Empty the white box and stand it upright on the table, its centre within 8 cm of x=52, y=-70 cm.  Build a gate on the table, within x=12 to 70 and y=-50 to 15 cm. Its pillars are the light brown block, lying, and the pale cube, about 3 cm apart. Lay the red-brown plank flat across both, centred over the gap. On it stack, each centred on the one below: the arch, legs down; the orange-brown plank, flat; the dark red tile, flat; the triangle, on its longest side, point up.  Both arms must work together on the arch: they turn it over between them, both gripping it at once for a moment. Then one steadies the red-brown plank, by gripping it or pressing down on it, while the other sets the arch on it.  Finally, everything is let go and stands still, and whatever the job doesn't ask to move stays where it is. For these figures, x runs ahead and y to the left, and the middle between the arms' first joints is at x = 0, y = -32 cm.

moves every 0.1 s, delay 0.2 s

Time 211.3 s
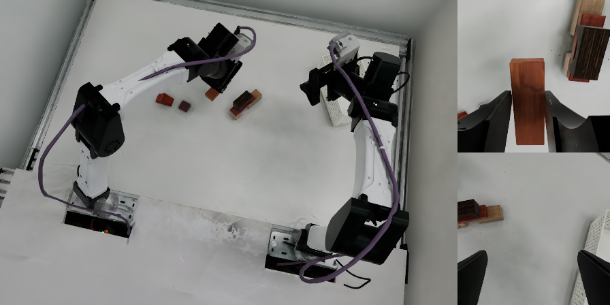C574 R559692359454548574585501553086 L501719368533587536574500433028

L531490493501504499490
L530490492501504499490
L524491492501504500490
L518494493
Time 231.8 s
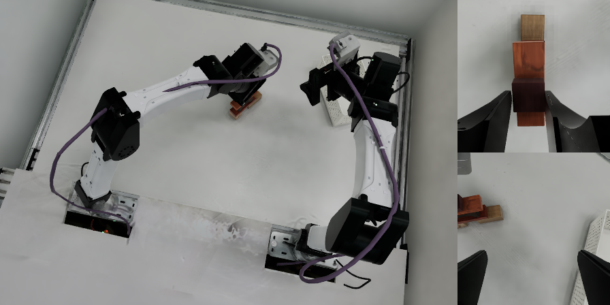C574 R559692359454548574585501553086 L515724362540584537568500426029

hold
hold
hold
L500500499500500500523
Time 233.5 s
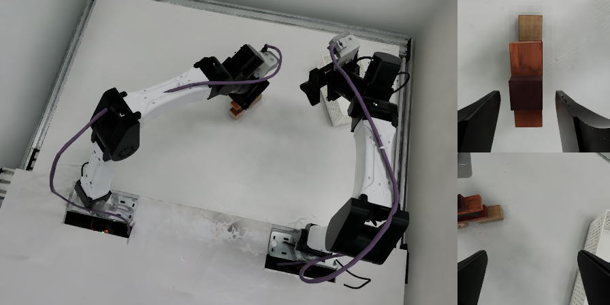C574 R559692359454548574585501553086 L516721362541583537567500426050

L470474498498512503500
L452498497496517506500
L444502499496519505500
L442496504498520502500
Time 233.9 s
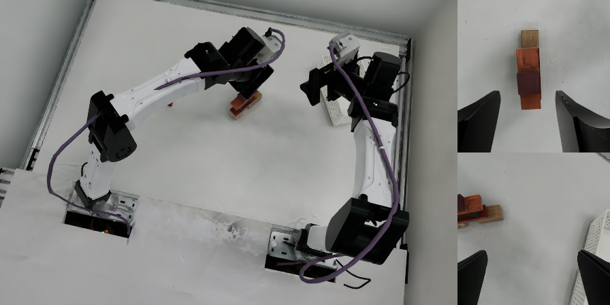C574 R559692359454548574585501553086 L514709362545582535561500421050

L461490503500516499500
L467488502501518498513
L467491501501519497513
L458496500499521498509
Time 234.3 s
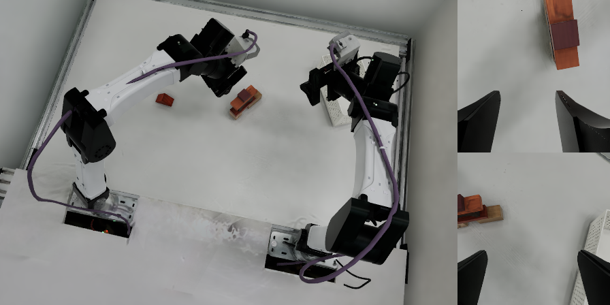C574 R559692359454548574585501553086 L498709365546584528551501414054

L464495501499517498500
L463492502500517498500
L462494497499520498500
L455498493497522499500
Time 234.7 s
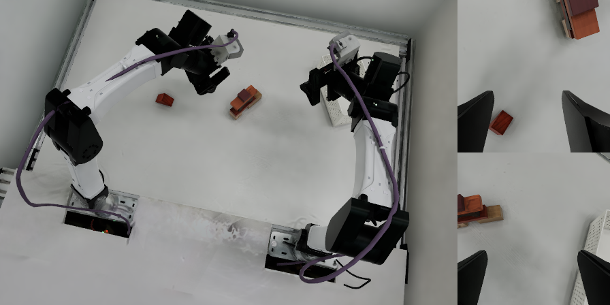C574 R559692359454548574585501553086 L487708368550583523538502408063

L462498493497518499500
L460501493497518499500
L461504490497520499500
L456507489496522499500
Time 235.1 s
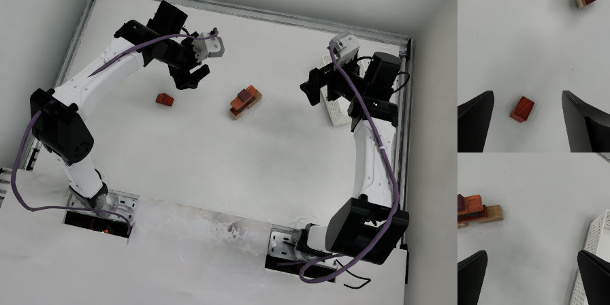C574 R559692359454548574585501553086 L477708369552584516525503403063

L462505489496518499500
L464511489496517498500
L468518486495518498500
L465525487495520498500
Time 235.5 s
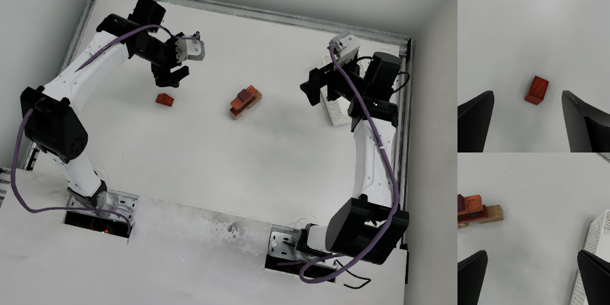C574 R559692359454548574585501553086 L464711371553584508509504401063

L470521488495516498500
L477526489494516497500
L486531486493517497500
L490534485492516498500
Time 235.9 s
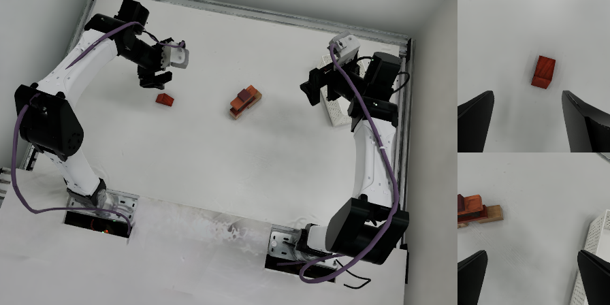C574 R559692359454548574585501553086 L454715371553585502495506400063

L490534485491514498500
L491528486491511498500
L493521487492508497500
L495519486491507497500
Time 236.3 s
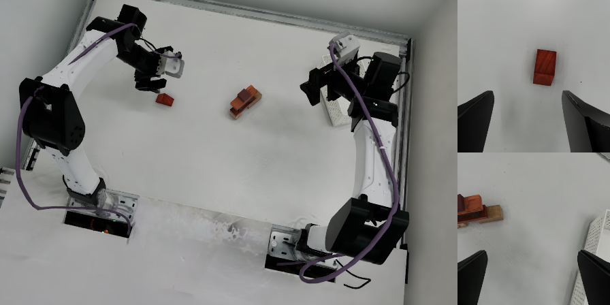C574 R559692359454548574585501553086 L452723371552585495481506402063

L497518485491506497500
L497518485490505497500
L497519485490505497500
L497518484490504498500
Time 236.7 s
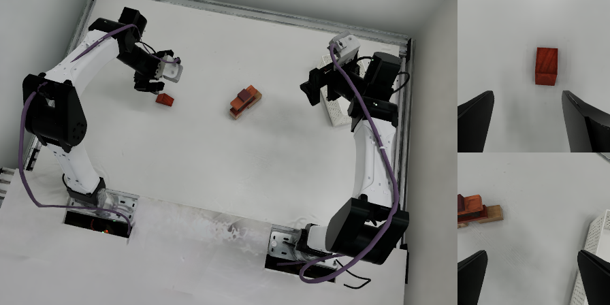C574 R559692359454548574585501553086 L452726371551586492475507403063

L497518484490504498500
L497515484490502498500
L497512485490501498500
L497510485490500498500
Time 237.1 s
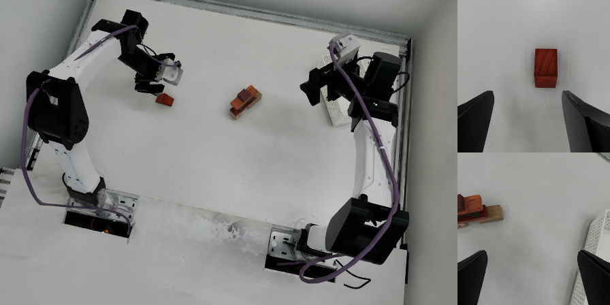C574 R559692359454548574585501553086 L452728371551586490470506405063

L497510485490500497500
L497510485490500497500
L497509485490499498500
L497508487491499498500
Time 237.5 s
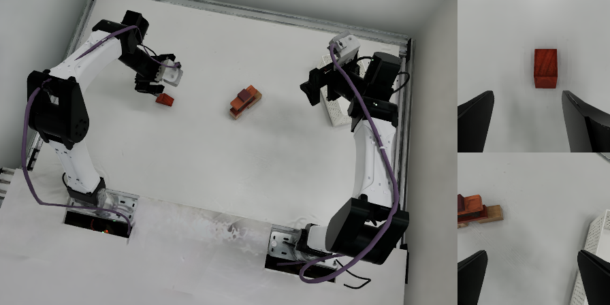C574 R559692359454548574585501553086 L452729371551585489469506405063

L498505489493499499500
L500501493496500499500
L500499496
hold
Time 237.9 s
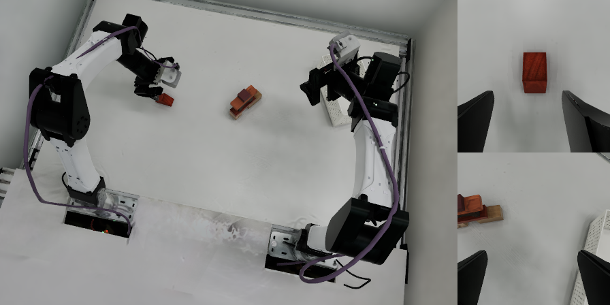C574 R559692359454548574585501553086 L451731368552584484470500405063

hold
hold
hold
hold
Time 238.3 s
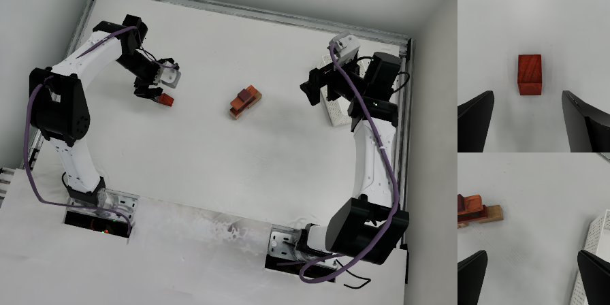C574 R559692359454548574585501553086 L451731367553583482470499405063

L500510501
L500519501
L500518501
L501520505
L502518508504499499500
L502519508504499499500
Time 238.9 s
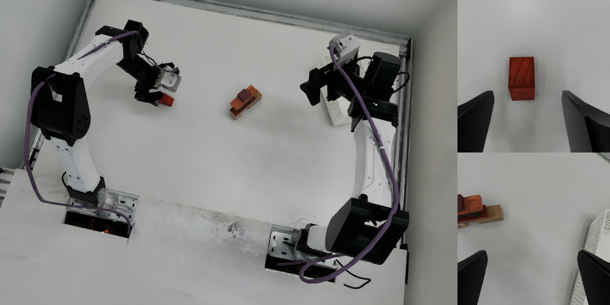C574 R559692359454548574585501553086 L451736365552583480470496405063

L502515507503499500500
L502512508503499500500
L502510508503499500500
L502511507
